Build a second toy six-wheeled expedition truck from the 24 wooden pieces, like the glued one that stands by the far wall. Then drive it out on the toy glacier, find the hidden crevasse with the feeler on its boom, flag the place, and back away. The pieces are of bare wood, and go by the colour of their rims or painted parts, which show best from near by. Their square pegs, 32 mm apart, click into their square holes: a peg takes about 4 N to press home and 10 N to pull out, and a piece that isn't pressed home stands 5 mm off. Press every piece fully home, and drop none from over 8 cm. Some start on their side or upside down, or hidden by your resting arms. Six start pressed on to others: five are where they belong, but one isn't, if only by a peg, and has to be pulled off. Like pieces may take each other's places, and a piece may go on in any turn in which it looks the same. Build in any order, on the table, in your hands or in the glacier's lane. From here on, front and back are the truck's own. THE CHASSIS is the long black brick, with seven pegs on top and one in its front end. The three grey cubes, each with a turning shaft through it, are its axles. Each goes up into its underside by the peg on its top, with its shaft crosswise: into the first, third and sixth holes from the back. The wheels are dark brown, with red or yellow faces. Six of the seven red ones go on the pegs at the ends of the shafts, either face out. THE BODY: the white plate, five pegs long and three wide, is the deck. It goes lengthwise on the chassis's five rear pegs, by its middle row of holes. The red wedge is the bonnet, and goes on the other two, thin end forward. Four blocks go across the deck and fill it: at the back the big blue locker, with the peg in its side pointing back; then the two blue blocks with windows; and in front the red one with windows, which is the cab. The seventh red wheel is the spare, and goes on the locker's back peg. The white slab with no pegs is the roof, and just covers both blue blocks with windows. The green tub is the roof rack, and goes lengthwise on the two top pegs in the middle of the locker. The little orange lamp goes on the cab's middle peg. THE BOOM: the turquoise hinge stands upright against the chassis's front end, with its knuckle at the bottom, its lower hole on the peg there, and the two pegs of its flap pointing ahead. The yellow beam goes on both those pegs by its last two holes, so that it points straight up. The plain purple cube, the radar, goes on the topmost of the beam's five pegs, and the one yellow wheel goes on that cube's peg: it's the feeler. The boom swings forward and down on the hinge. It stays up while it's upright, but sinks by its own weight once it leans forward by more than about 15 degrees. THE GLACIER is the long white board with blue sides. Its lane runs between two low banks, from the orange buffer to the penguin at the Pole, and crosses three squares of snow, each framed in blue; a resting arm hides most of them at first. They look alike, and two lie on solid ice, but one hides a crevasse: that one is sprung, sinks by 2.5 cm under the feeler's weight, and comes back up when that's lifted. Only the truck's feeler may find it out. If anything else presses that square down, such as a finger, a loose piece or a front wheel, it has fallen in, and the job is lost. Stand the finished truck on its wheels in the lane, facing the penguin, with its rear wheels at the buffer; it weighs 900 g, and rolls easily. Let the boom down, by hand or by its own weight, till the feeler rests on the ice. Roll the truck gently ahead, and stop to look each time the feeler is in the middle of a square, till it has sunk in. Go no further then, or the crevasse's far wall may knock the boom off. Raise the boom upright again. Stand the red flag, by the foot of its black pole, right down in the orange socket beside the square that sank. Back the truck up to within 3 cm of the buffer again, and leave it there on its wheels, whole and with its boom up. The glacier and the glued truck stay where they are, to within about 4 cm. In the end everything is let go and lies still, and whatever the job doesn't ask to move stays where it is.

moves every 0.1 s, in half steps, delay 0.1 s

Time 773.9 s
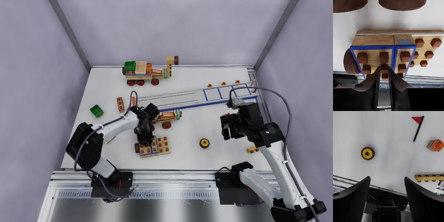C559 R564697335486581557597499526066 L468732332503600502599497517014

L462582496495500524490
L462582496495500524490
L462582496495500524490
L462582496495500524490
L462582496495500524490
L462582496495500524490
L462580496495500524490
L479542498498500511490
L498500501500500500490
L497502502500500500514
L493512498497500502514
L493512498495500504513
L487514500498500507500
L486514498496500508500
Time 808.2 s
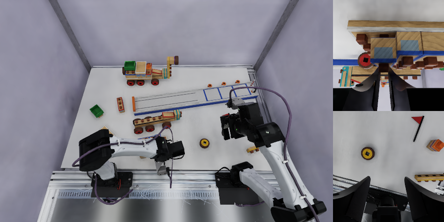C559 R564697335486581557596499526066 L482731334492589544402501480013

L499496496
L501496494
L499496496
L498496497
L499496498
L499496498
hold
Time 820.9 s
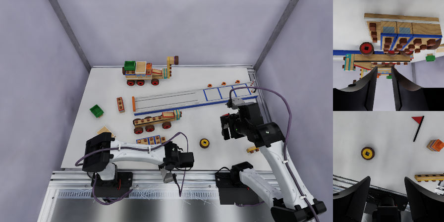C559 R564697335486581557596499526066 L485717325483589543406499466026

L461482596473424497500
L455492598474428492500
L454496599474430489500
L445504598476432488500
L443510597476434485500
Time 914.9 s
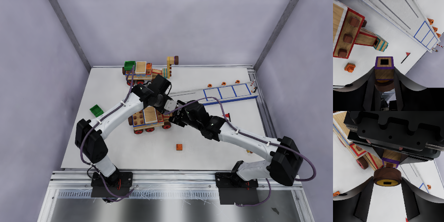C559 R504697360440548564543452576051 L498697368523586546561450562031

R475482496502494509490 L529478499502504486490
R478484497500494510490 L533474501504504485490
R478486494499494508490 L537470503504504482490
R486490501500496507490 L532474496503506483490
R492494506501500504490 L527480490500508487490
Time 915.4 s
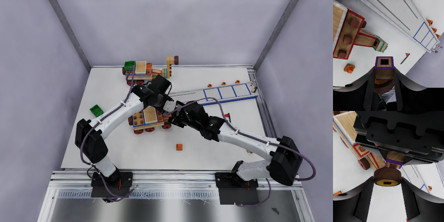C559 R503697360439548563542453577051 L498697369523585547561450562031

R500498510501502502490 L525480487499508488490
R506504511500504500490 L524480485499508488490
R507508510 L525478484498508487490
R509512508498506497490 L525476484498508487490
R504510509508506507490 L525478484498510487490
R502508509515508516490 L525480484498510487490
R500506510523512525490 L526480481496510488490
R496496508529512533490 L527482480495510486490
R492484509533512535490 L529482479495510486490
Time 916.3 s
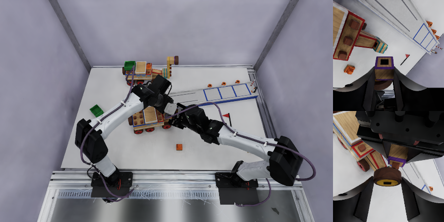C559 R503701360439543566546451574051 L497697369522585547561450562031

R491466512538514541490 L529482481496510488490
R487448517540514547490 L527488475494512489490
R487440520540514547490 L529492471493512490490
R487438520534510542490 L527492470490512490490
R487432517528506534490 L531494465489514488490
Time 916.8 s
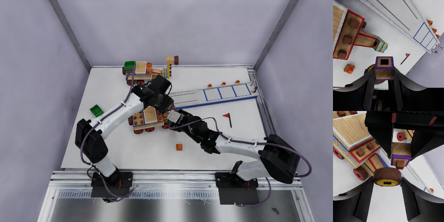C559 R502703360438523575557447563051 L497697369522585547561450562031

R491428514524504529490 L537494455485518486490
R490426513522502526490 L539496451482520486490
R488424511514498519490 L536498448482520489490
R487422512507494512490 L535500447482520489490
R486422511507494512490 L535500447482520489490
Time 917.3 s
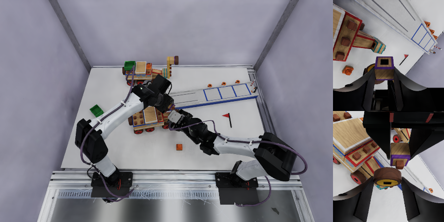C559 R502703361440519577560447560051 L498697370523584549560448561031

R486422511507494512490 L535500447482520489490
R484424509510494517490 L535500447480520487490
R483424510513494520490 L535500447480520487490
R483422510514494522490 L535500447480520487490
R482422509514494522490 L535500447480520487490
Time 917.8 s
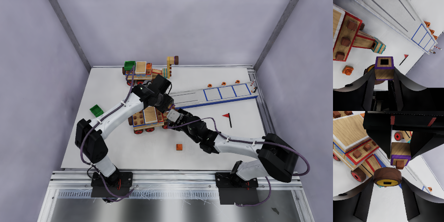C559 R502703361440524577558447562051 L498697370523584549560448561031

R482424509514494522490 L535500447480520487490
R483424510514494522490 L535500447482520489490
R492452503508496514490 L521500462487512492490
R499476498505498506490 L511500474489508496490
R505494494502500503490 L503502483493504498490
R508500494501502502490 L499502488494502499490
R512500493 L500502487494502499490
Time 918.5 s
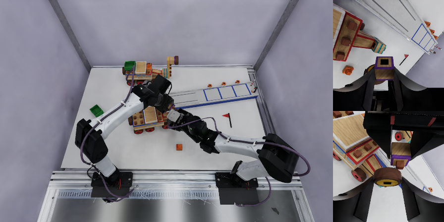C559 R502703361440524576557447562051 L498697370523584549560449561031

R516500491 L500502487494502499490
R514492489501512502490 L500502487494502499490
R514488489500520500490 L500502487494502499490
R512486489499528498490 L499502488494502499490
R515482496499536498490 L497500492
R518482504500532500490 L498498497
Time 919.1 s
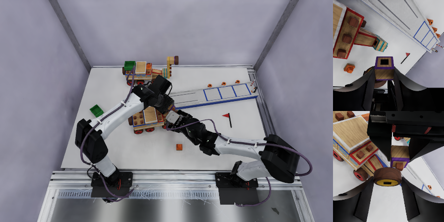C559 R501701358443523578560447560051 L498697368523585546561450561031

R520484507500532500490 L497496500
R523496508498532497490 L498496501
R521498505496532495490 L497496502
R517496503496532495490 L497496502
R520494503496534495490 L498496504
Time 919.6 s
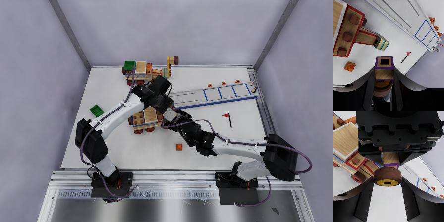C559 R501696358453522586568447551051 L498698367524586545561451562031

R520498503498530494490 L498496504
R521502505498524494490 L498496504
R521508505499518496490 L498496504
R521512505498514494490 L500496503
R517514503498512494490 L500496503
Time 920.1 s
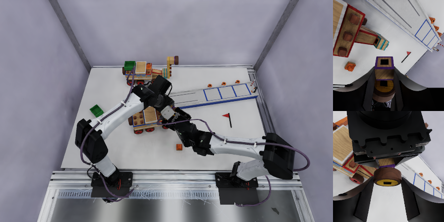C559 R502693358461522590573448544051 L498698367524586545561451562031

R516514501498510494490 L501496502
R513512500498508494490 L501496502
R507508500499506496490 L500496503
R504504499 L500496503
L500496503
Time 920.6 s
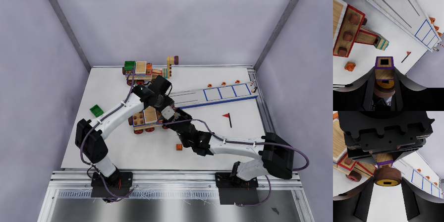C559 R504695359466523591574446541051 L498698367524586545561451562031

L501496502
L500496503
L500496503
L500496503
L501496502
hold
L501496502
L500496503
L500496503
L500496503
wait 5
R496500498500498500490
R492504496499496498490
R490502500
R486504505
R483500507500496503490 L510500490498504497490
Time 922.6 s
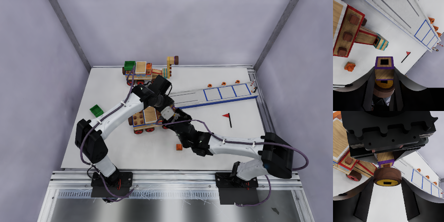C559 R503695358466523591574446541051 L498697368524586545561450562031

R480500507500494503490 L517500480494508495490
R490498507501496504490 L513504478492508496490
R498490511501500504490 L508508477492508499490
R505488514504502505490 L504514475490508503490
R506486515504504505490 L499518471488508504490
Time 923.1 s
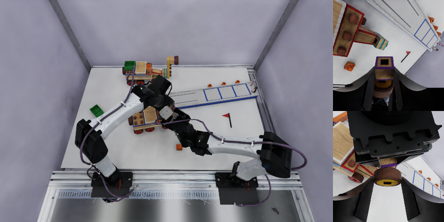C559 R501695359465523591573447542051 L498697367524586545561450562031

R509484516505506504490 L496522468485508506490
R510482517506506505490 L494526465484508509490
R509492516504504502490 L497518470488508504490
R510506513502504499490 L504510475490508500490
R511514512499504496490 L508506477492508499490
R513520510498502494490 L511502477492508496490
R516524511497504492490 L511500477492508496490
R518526511496504491490 L511498477494508495490
R517524513500492493490 L511500477492508496490
R514522515503480498490 L511500477492508496490
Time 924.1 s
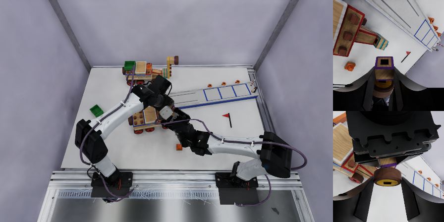C559 R501695359465523591573447542051 L498697367524586546561450562031

R514518515506470501490 L512504476492508496490
R512512513508462504490 L514506472489510496490
R506502511510458507490 L516508471488510494490
R500500510512456506490 L516510468486512495490
R494496509515454506490 L522508466485512494490
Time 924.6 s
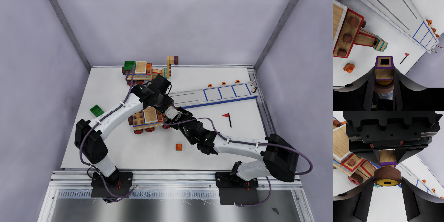C559 R502695361449520584567448553051 L498696368523585547561449561031

R488494504516454508490 L527508463486514491490
R492494499513464508490 L525508464487514492490
R492492496510474507490 L532508459486516491490
R491488494509484506490 L537506455484518489490
R491486494508488507490 L540506453483518487490
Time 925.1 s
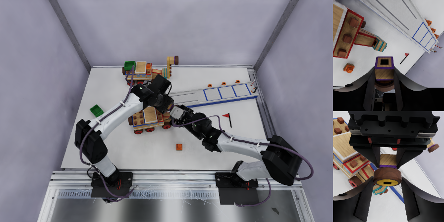C559 R501695363434515574558448563051 L498696369523585548560449562031

R490486493505500506490 L540506453483518487490
R487486492504510505490 L540506453483518487490
R491486494504510505490 L540506453483520487490
R490486497502506506490 L538506454483518487490
R491484502502502506490 L537504460485518486490
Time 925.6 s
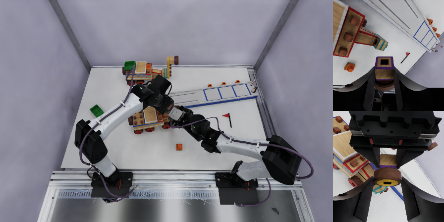C559 R501695362437515576560447560051 L498696368523585546561450562031

R490484503502498506490 L536504461486516488490
R490484503502498506490 L535504464486516488490
R490484503502498506490 L535504464486516488490
R490484503502498506490 L535504464486516488490
R490484503504498505490 L534504465486516488490
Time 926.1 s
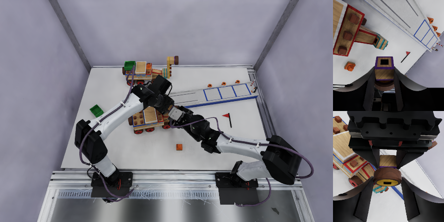C559 R501695362438515577561447560051 L498696367524586546561450561031

R490484503505498506490 L534504465486514488490
R493488500504498505490 L525504474488512491490
R496490498 L517502480491510492490
R499492498502498503490 L512502486492508493490
R499494496 L510502490494506495490
R504496495 L505502494495504496490
R505498494501500502490 L500502497496504498490
R507500492 L497500502499502498490
R508502491 L494500505500500500490
R507502492 L492500506
R507502492 L493500508
R507502492 L493502508
R507502492 L493502508
R507502492 L493502508
R507502492 L493502508
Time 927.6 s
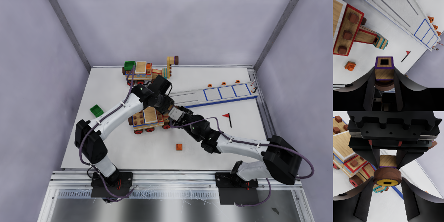C559 R502695361438515577561447560051 L498696367525586546562450561031

R505502494 L492502509
R503504498 L493502508
R500504500 L492502509
L492502509
L492502509
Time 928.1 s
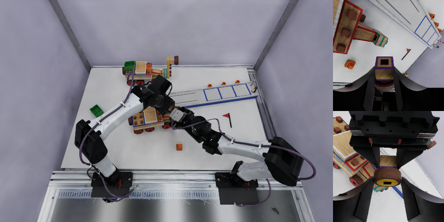C559 R502695360437514577561447559051 L499696366526586544562450560031

L492502509
L492502509
L492502509
L493502508
L493502508
L493502508
L493502508
L493502508
L492502506
L494502505
L494502505
L494502505
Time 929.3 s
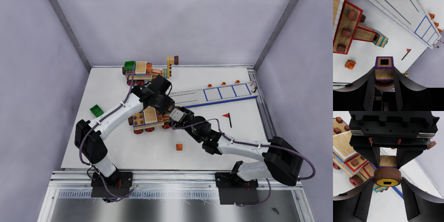C559 R502695360437514577561448559051 L499696366526586544562450560031

L495500504
L495502504
L497500502500498500490
R500502500500500500490 L500500500
R500500500500500500516
R500502500500500500516
R500502500500500500515
L512500486498506497490
L529500471492512493490
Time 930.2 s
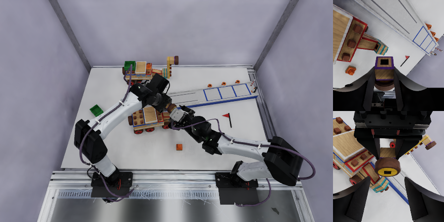C559 R502695360437514577561448559065 L495696370521585548560450562031

L527500473492512493490
L525500474492512493490
R506494488 L520500480494508495490
R512488476 L510500487495506496490
R521478462 L504500495
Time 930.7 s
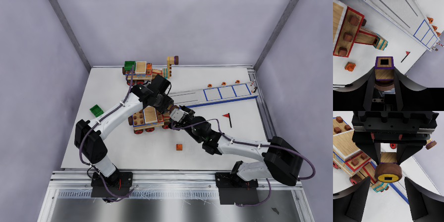C559 R502695360437514576561447560065 L498696367525586546562450561031

R531468452
R554492452485514496500
R573526454467526489500 L496502501
R601552468452542489500 L494502502
R621560478441556491500 L496502501
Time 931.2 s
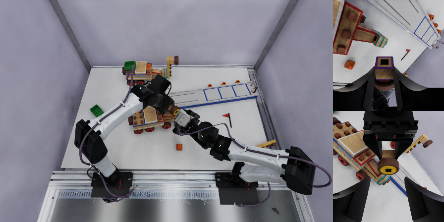C559 R508691351438515577563451560065 L499696367526586544562450561031

R632544494444566499500
R636522506452572506500
R642512514459576508468
R647514518463578510468
R646514516467578509477
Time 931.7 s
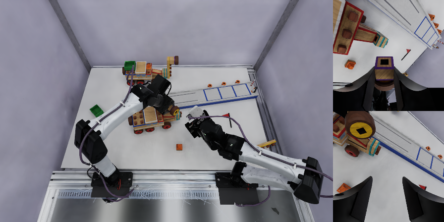C559 R528698350466539586583469547046 L499696367526586544562450561031

R646512512471578511500
R643510508476578511500
R642508504478578511500
R640508498482578513500
R639508496484578512500
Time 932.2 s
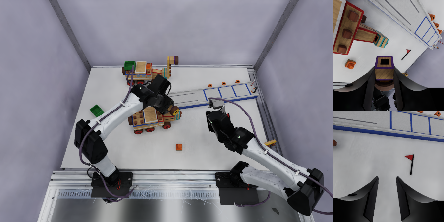C559 R553703354503553585598480509034 L498696366526586544562450561031

R637510490487576512500
R635510487488576514500
R631514482488574514500
R626518479489572516500
R621524475490570517500
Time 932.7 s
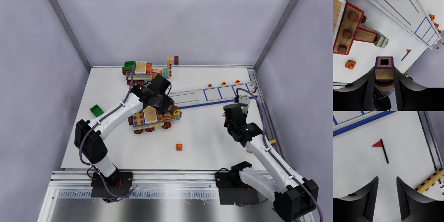C559 R580708353537562570592487463034 L498696367526586544562450561031

R617528473493568518500
R615536467494566519500
R613544461497564520500
R612554457500560520500
R610562453501558519500
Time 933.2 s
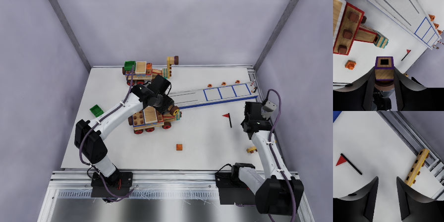C559 R604714348557568545566494426034 L498696367526586544562450561031

R604570448505554516500
R598572447506550515500
R566574448501538512500
R540572450497526510500
R514546472498512507500
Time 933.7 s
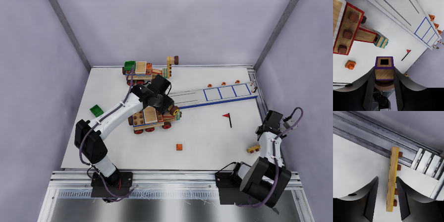C559 R623729335562575523536498407034 L498696367526586544562450561031

R506522485500506503500
R508500497
R506496498
R502500493
R501500492
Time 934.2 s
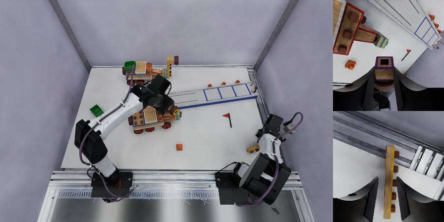C559 R624733334562576522534500406034 L498696367526586544562450561031

R501502492
R501502492
R500502493
R498502494
R499500496
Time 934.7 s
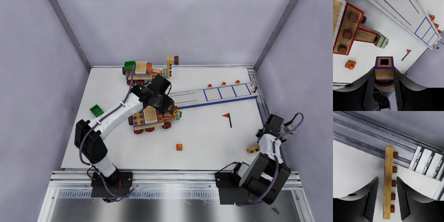C559 R624734333562576521533500405034 L498696367526586544562450561031

hold
hold
hold
R503496500
R502496503
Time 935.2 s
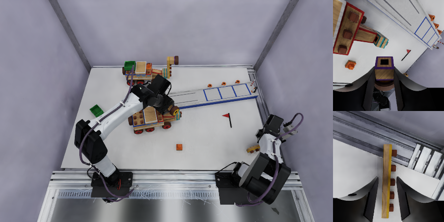C559 R623734333561577520533498405034 L498696367526586544562450561031

R502496503
R502496503
R502496503
R502496503
R502496503
R502496503
R502496503
R502496503
R502496503
R502504503
R502512503
R502518503
R502522503
R500522500
R498526497
R496532491
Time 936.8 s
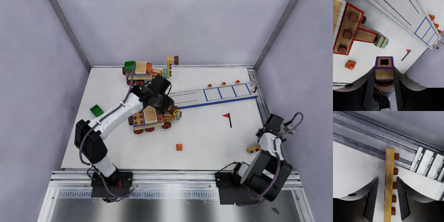C559 R625735334562576521533499405034 L498696367526586544562450561031

R494534489
R493530488
R493524488
R493520488498502501490
R492520486498502501490
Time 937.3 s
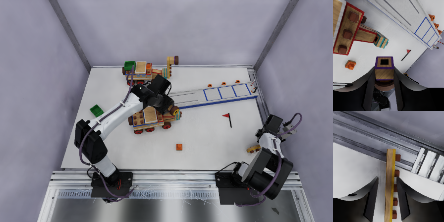C559 R625736335562576521533500405033 L498696367526586544562450561031

R492520486498502501493
R492518489
R496508495
hold
R497500500500500500475
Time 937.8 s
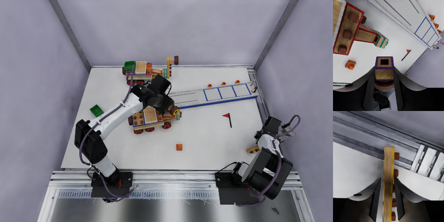C559 R624739333562576520532499405024 L498696367526586544562450561031

R497500500500500500475
R497502500500500503484
R494502499500498503485
R494502499500498503485
R494502499
R494502499
R494502499
R494502499
R494502499
R496502501
R497502500
R497502500
R497502500
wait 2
